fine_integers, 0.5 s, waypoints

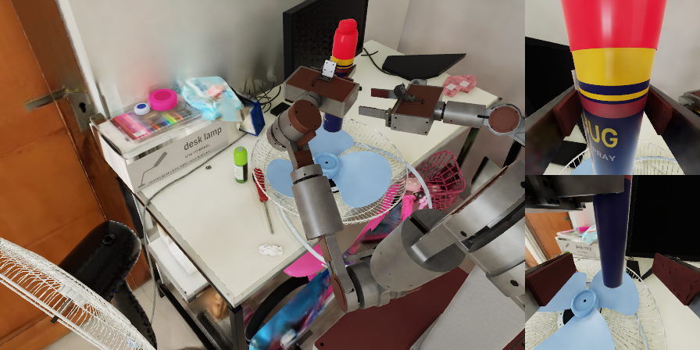R 475 -32 213, 92 34 -18, 34 -94 -2, 84. L 558 -3 284, 30 -95 3, -95 -30 0, 53. Camera 4 729 816, 53 -46 -71, -65 -76 0
47522,-3197,21307,-22178,-3678,-18419,8367,55818,-284,28435,14085,-10322,14524,5306

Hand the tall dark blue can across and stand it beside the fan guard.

48817,-2603,20959,-22188,-3757,-18476,8370,56021,-26,28374,14052,-10230,14581,1200
